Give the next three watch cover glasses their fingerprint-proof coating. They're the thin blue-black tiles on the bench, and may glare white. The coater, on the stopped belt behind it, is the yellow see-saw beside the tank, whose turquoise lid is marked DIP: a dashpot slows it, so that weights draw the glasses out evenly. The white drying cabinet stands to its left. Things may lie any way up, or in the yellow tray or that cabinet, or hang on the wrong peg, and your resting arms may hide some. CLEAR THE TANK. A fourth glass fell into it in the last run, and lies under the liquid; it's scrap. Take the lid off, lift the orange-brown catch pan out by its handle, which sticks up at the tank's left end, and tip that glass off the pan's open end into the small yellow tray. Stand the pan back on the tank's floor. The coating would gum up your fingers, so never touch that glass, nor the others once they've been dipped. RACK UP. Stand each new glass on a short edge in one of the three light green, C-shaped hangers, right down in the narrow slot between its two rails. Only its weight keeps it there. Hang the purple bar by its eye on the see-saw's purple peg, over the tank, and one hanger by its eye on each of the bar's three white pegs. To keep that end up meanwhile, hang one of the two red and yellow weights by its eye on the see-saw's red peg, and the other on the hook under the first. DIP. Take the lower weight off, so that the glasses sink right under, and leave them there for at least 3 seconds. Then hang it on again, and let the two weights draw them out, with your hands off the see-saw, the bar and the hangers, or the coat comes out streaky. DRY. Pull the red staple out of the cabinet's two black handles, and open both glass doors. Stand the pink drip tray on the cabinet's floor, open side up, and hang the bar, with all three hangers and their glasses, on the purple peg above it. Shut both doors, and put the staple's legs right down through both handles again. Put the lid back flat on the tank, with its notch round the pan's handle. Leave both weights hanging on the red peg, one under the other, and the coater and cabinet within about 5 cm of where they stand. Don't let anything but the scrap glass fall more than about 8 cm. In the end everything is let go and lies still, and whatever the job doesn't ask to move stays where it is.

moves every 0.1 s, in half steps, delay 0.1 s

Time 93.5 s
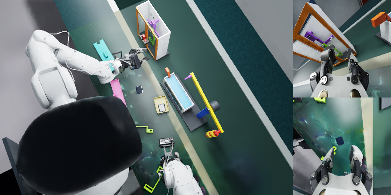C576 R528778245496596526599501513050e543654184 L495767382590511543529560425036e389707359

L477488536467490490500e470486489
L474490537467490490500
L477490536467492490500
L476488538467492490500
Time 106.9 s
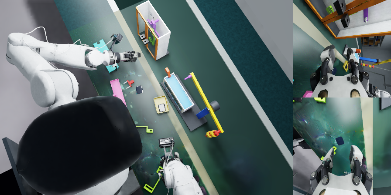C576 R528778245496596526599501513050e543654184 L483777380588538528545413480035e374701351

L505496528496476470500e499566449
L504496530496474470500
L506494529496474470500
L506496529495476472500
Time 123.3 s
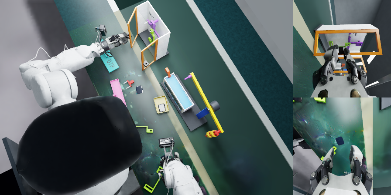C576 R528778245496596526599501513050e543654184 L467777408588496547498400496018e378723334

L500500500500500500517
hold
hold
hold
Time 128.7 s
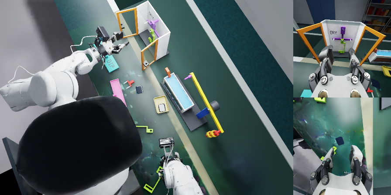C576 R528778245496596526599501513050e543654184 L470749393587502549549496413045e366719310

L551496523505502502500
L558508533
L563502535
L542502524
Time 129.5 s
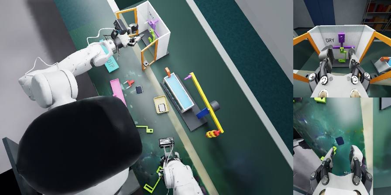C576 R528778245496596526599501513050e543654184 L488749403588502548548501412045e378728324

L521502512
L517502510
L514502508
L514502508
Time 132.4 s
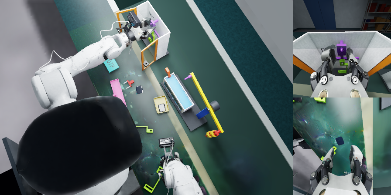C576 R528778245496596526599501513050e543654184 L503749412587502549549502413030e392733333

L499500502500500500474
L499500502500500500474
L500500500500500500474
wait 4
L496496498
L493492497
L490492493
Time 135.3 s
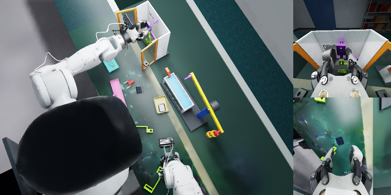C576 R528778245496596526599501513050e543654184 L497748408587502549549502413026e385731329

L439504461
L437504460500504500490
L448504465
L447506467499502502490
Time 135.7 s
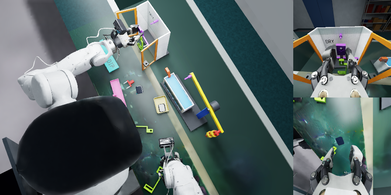C576 R528778245496596526599501513050e543654184 L486748401588501547547502412026e376726323

L443502461499504502490
L449504468
L448504465499502502490
L445502457500504500490
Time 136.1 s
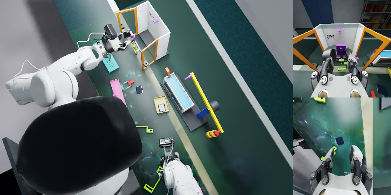C576 R528778245496596526599501513050e543654184 L475748394589501545545502411026e368720316

L451504462
L473502453499502502490
L491496434499504502490
L496496441
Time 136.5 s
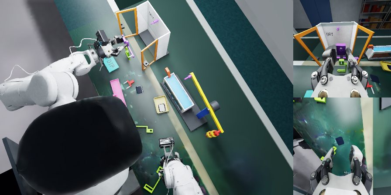C576 R528778245496596526599501513050e543654184 L468747385590501543543502410026e363715309

L513498447498504499490
L531496442
L534494445
L534494445497504501490
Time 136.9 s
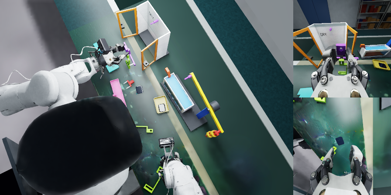C576 R528778245496596526599501513050e543654184 L471746374591501542542502409026e362713303

L536494440
L532494444
L534496445498502499490
L536496440498504499490
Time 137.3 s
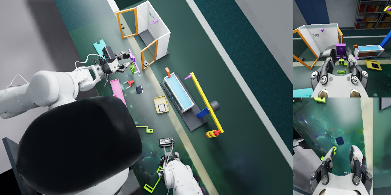C576 R528778245496596526599501513050e543654184 L478745363592502540540502408026e362713300

L534494445
L535492448
L536492446498502499490
L535492448
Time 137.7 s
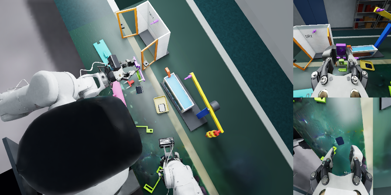C576 R528778245496596526599501513050e543654184 L484744352592502539539502408026e364715297

L521496468
L516496474498502499490
L516496474
L519496473
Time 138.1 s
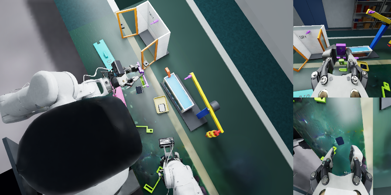C576 R528778245496596526599501513050e543654184 L488743346593502538538501407026e365717296

L516498479498502499490
L513498482
L509498484
L509498484
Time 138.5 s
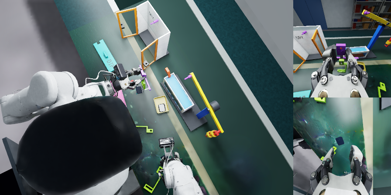C576 R528778245496596526599501513050e543654184 L491743342593502537537500407026e366718295

L511498485
L511498485
L507498490
L504498495
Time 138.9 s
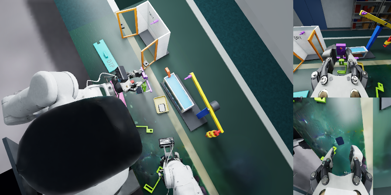C576 R528778245496596526599501513050e543654184 L492743339593502537537500407026e367718294

hold
hold
hold
hold
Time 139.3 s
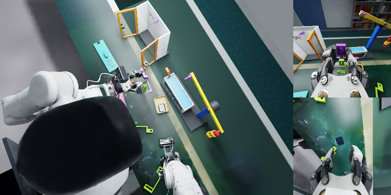C576 R528778245496596526599501513050e543654184 L493742339593502537537500407026e367719294

hold
hold
L509502500e505508502
L533504495501498503490e525530503
L564504490500492504490e553556500
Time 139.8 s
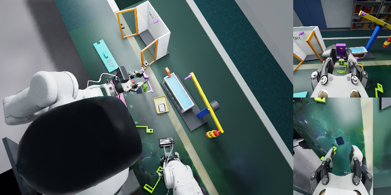C576 R528778245496596526599501513050e543654184 L494742339593503537537501407026e369721294

L594492481499490502490e579576501
L614472471500490500490e602584507
L619450462499490497490e616578511
L614430453498494495490e619566513
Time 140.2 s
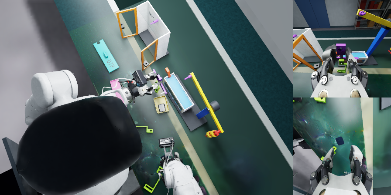C576 R528778245496596526599501513050e543654184 L512740335589506545545503411026e384734295

L598422450500496491490e612550514
L575428457500496491490e593534512
L545454468499500493490e560518508
L520478485e524506505
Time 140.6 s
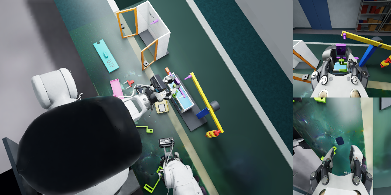C576 R528778245496596526599501513050e543654184 L530727327587503549549500413026e404743297

L504498495
hold
hold
hold
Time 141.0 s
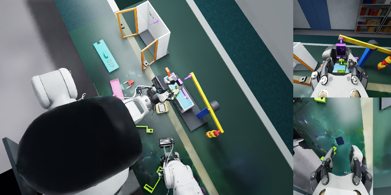C576 R528778245496596526599501513050e543654184 L531725325587501549549499413026e406744297

hold
hold
hold
hold
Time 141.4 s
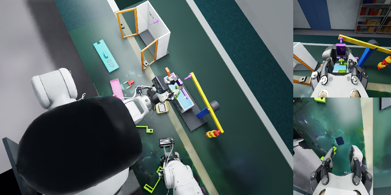C576 R528778245496596526599501513050e543654184 L531726325587502549549499413026e406744297

hold
hold
hold
hold
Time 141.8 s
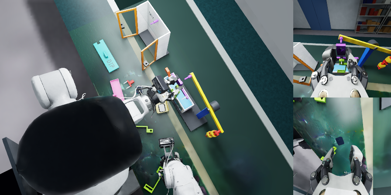C576 R528778245496596526599501513050e543654184 L531726325587502549549499413026e406744297

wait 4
L505500504
L510498507499498502490
L513496510
L513492510
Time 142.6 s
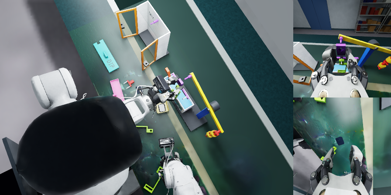C576 R528778245496596526599501513050e543654184 L532726326587503549549499413026e408745297

L512496512
L511496509502500501490
L511498509
L513496510
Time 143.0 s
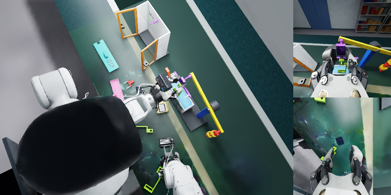C576 R528778245496596526599501513050e543654184 L534725327587503549549500413026e410745297

L513498510
L512498508
L512498508
L513498510
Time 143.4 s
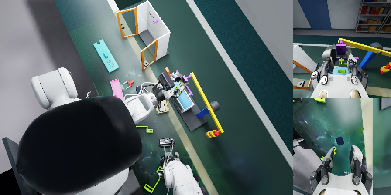C576 R528778245496596526599501513050e543654184 L537725329587503549549500413026e413746298

L513498510
L513498510
L512498508
L506500505
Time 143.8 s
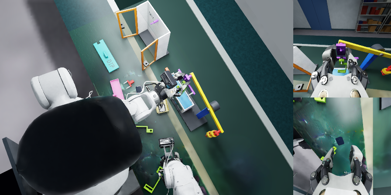C576 R528778245496596526599501513050e543654184 L539725330587503549549500413026e415746299

L503502503
L501504503
L501506503
L500504500
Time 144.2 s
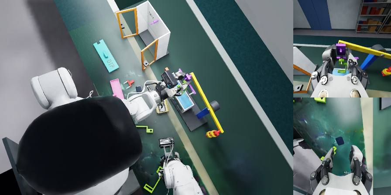C576 R528778245496596526599501513050e543654184 L540725331587502549549500413026e416746299

L500504500
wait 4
L500500500
hold
hold
hold
L500500500500500500520
L500500500500500500520
L500500500500500500517
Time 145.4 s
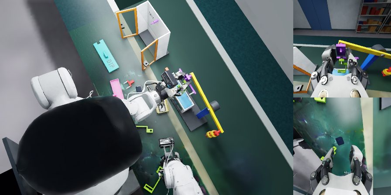C576 R528778245496596526599501513050e543654184 L540725331587502549549500413035e416746299

hold
hold
hold
hold
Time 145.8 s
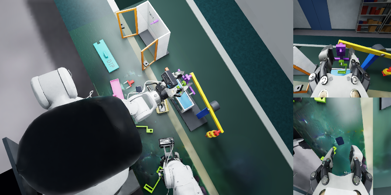C576 R528778245496596526599501513050e543654184 L540726331587503549549500413045e415746299

L480498486
L461498475
L454520470500502500490
L459536475500502500490
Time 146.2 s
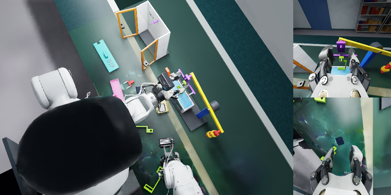C576 R528778245496596526599501513050e543654184 L535726328587502549549500413044e411745298

L469538481499502502494
L484534491
L496532498502502501500
L499534502
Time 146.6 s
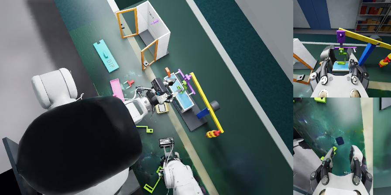C576 R528778245496596526599501513050e543654184 L530732325588502548548500412036e404744297

L498528504
L497522501
L497518501503500499500
L498518504
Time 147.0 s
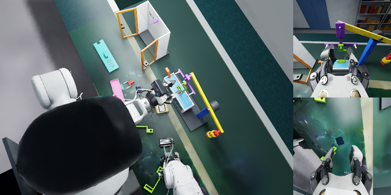C576 R528778245496596526599501513050e543654184 L530737325588502547547501412036e403743298

L498518504
L498516504500502500500
L499512502
L499508502
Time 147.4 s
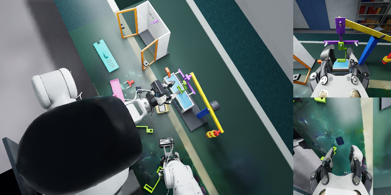C576 R528778245496596526599501513050e543654184 L530740325588501547547500412036e402743298

hold
hold
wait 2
L511500509
L521500516501498503500
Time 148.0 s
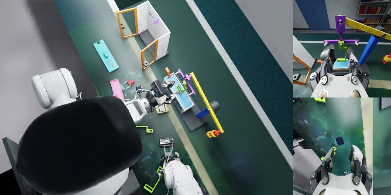C576 R528778245496596526599501513050e543654184 L530741325589501546546501411036e403743299

L523498517
L519496511
L516498509
L516498509
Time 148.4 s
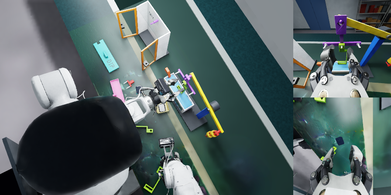C576 R528778245496596526599501513050e543654184 L534741328588502547547502412036e406744300

L510498507
L511498505
L513498506
L514498508
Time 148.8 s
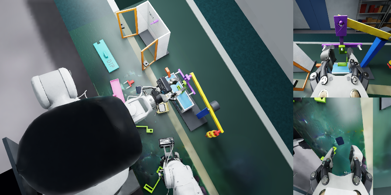C576 R528778245496596526599501513050e543654184 L536741329588502547547502412036e408745300

L508498506
L504498502500498500463
L503498499500500500463
L503498499498500499477
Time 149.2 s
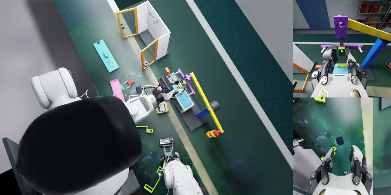C576 R528778245496596526599501513050e543654184 L537741330588502547547502412021e410745300

L502498501498500499482
L500498500500500500482
L500498500500500500482
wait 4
L497496497
L495492491
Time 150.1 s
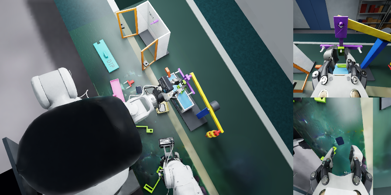C576 R528778245496596526599501513050e543654184 L538741330588502547547502412019e410745300

L497494492
L493500492
L488500492
L486500492
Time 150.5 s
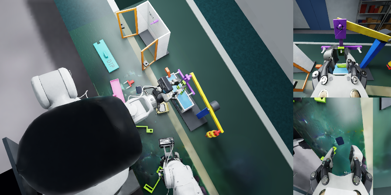C576 R528778245496596526599501513050e543654184 L537740329588502547547501412019e409745300

L488502492
L488502492
L486500492
L485500493
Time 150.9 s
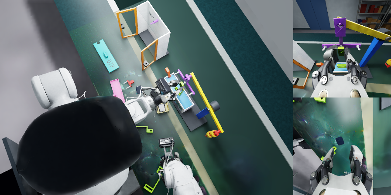C576 R528778245496596526599501513050e543654184 L534740327588502547547501412019e407745299

L487502494
L493500497
hold
hold
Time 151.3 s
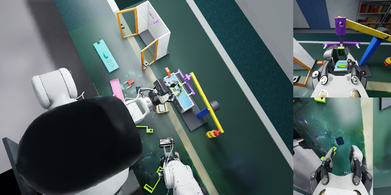C576 R528778245496596526599501513050e543654184 L533740327588502547547501412019e404744299

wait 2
L480508486502504505490
L460514473501508512490
L463528470499516522490
L476532476498522528490
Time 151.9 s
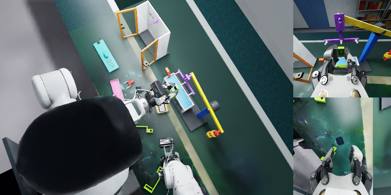C576 R528778245496596526599501513050e543654184 L528742324590508544543505410019e400743300

L481532485498522528490
L480530486499522526490
L480532486501522527490
L482530487500522529490
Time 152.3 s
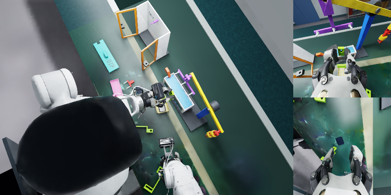C576 R528778245496596526599501513050e543654184 L524748320592527528526511404019e394740307

L482530487500522529490
L483526490501522527490
L483530490501520527490
L483530488501520527490
